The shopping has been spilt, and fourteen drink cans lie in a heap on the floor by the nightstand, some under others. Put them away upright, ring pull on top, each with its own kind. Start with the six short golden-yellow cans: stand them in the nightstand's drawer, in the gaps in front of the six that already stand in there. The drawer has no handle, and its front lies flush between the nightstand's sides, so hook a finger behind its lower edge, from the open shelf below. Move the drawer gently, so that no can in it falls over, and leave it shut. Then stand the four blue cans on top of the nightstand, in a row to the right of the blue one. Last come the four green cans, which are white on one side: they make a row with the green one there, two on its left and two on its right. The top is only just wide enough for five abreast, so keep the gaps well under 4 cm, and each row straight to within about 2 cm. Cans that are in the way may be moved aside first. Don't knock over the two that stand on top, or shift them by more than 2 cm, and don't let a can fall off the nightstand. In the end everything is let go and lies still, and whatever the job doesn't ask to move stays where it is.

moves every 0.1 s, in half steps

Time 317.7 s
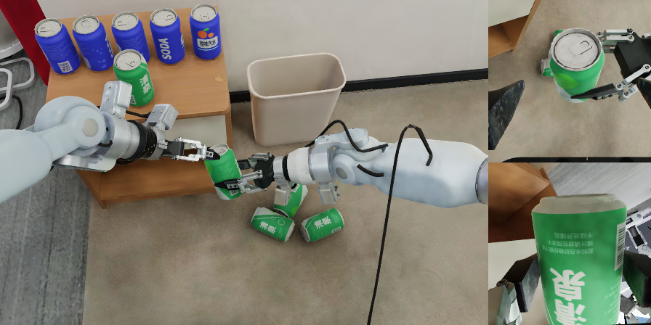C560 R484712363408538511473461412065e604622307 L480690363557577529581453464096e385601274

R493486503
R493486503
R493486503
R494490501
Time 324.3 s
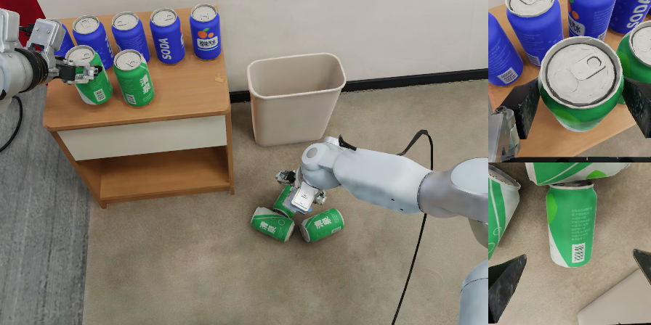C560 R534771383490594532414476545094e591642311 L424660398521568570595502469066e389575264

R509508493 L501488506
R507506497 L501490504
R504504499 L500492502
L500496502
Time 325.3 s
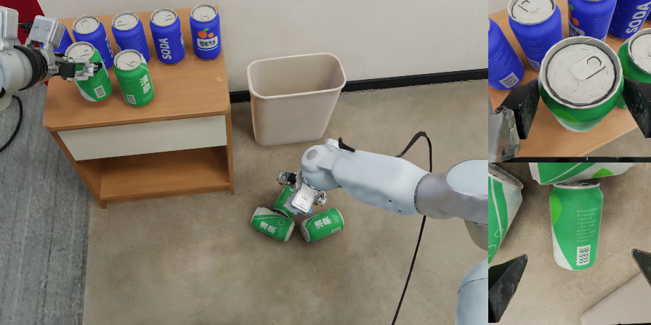C560 R535775384491595531414477546092e589644311 L424659399522567571595502469066e389575264

R495560515498508500495 L506522501
R499558520500508500500 L506524501
R500552522500506500500 L504524501
R501546516 L502522498
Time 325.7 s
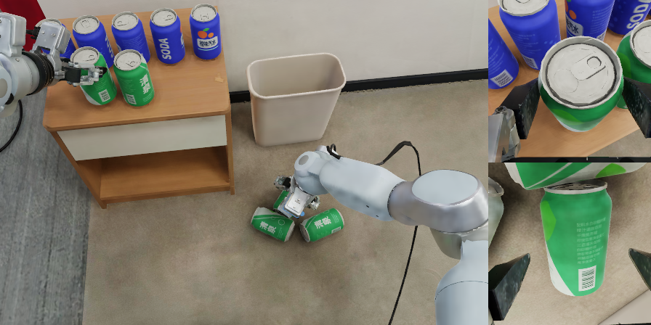C560 R533786387492595531416477549089e580652311 L425663400522567571595502469066e390576266

R504536515 L500518498
R502528512 L500516498
R500524510 L498514498
R499520508 L498514498
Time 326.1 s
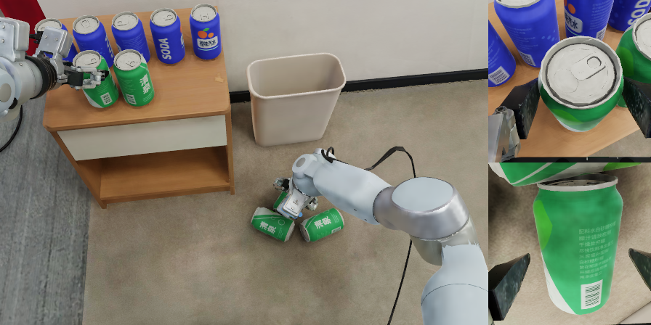C560 R533792389493595531416478549089e574657311 L426665400522567571595501469066e390577266

R501516506 L498512498
R501514506 L496512497
R499512506 L496510499
R499512506 L496510497
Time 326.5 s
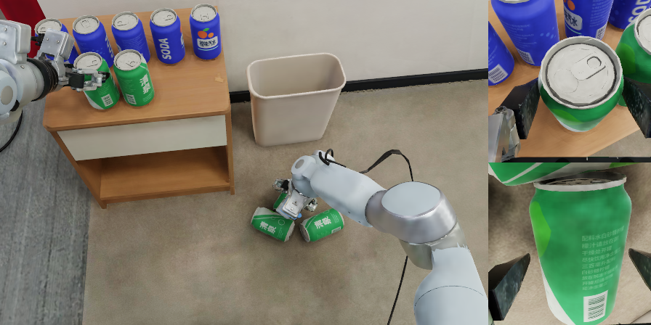C560 R533795389493595531416478549089e570660310 L426667400522567571595501469066e390578267

R499508506500502500460 L496508499500500502516
R499506504500502500460 L496506499500500502516
R498504502500502500460 L496506497500500502514
R500502500500502500460 L497508495498500502505
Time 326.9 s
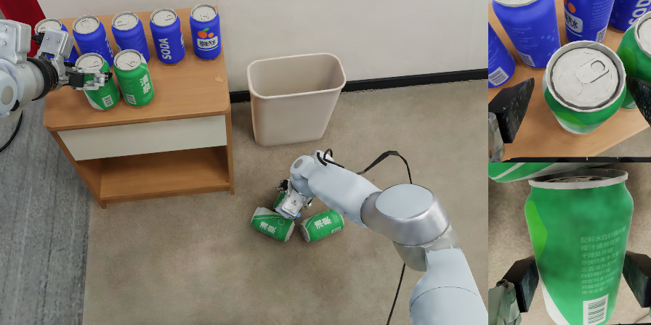C560 R533796390493595531416478550065e568661310 L426666400522566571595502469080e390578267

R500502500500502500460 L497510495
R500502498500502500460 L497510495
L498506498
L498506498
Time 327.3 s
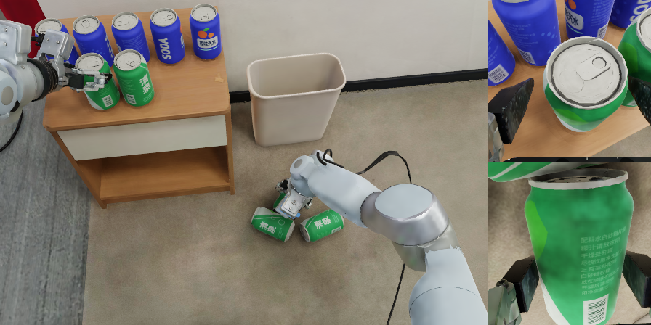C560 R533796390494595531416478550065e569661310 L426667400522567571595502469081e389577266

hold
R501478496 L496484487
R501454492 L492464474
R496428497 L489446468
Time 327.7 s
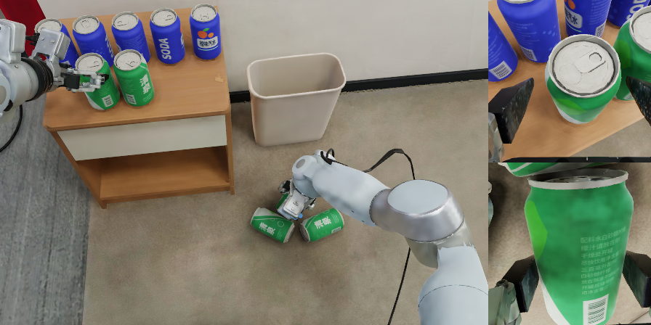C560 R535792388495595530416479551065e574657311 L425663396522568570595502469081e388576263

R487416504 L488444464
R482416499501500506490 L492448460
R480418497499500506490 L497450457503500496500
R475422494497504508490 L514484454503500494515
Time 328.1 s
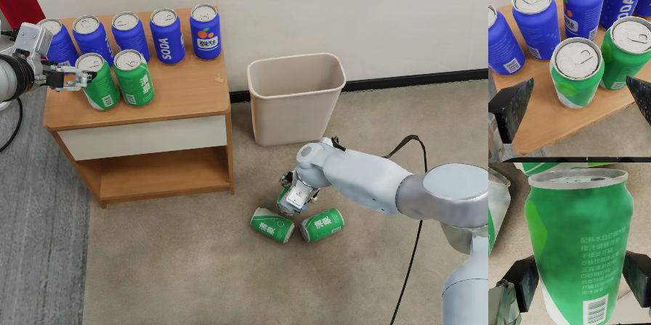C560 R534778386493595529417478552065e584647312 L423654389522566571595501469083e384572254

R464422496494506511490 L526516456501502492515
R455428493489510516490 L539544458500504490511
R451432492489512518490e523486496 L536546465502502490500
R443440489487514520490e515496494 L536552465502502490500
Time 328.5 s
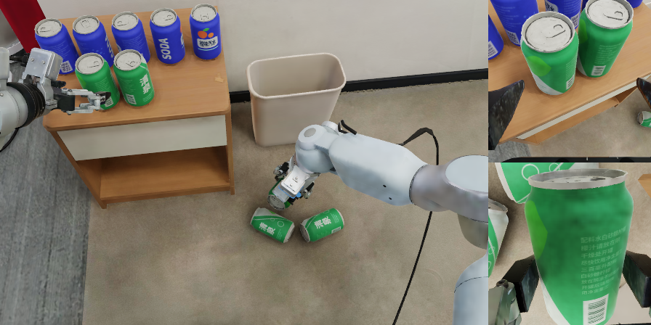C560 R527766383486597522424475560065e588643312 L430660382527564572595496468096e380575250

R436448483484516524490 L536552465502502490500e477534492
R434454481482514525490 L536552465500502490500
R438456482482516523490 L540550466500504490500
R441456486482518523490 L540548468502504490500
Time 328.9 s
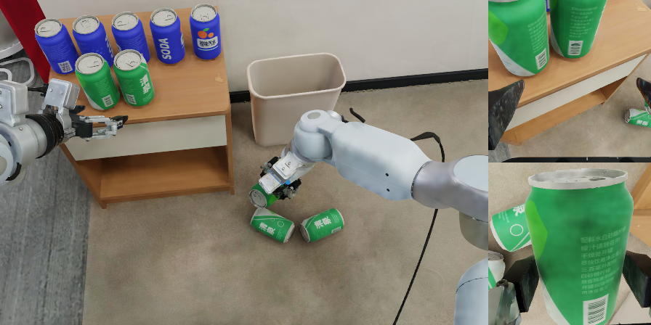C560 R514758378472595511435473571065e589643311 L436670375533561572593490466096e377581249

R439456486482516523490 L536550467502502490500
R439456486482516523490 L534552465500502490500
R438454484482516523490 L536550465500502490500
R438456484482516523490 L534550467500502490500
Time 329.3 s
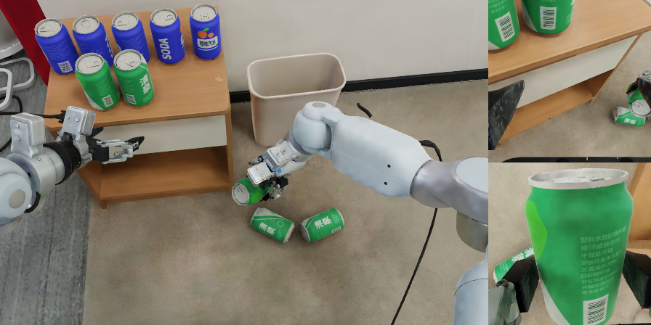C560 R503750374458591502448474582065e589645311 L443679369538558572592485464096e375586250

R438456484480516523490 L534552467500502490500
R438456484480516523490e497524491 L534552467502502490500
R438454484482518523490e500526490 L536552465501502492500
R434454481482518525490 L534552465499500492500
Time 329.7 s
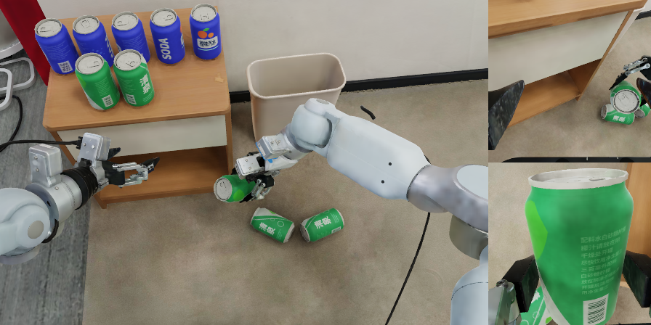C560 R491742370444583496463479590065e588649309 L450689364542555572591480463096e374592253

R435454479482516525490 L536550467500502490500e494538511
R436454479480516525490 L538550466500502490500e494540513
R436454479480516525490 L536548467500502490500
R457468489490508514490 L522530479501502494500
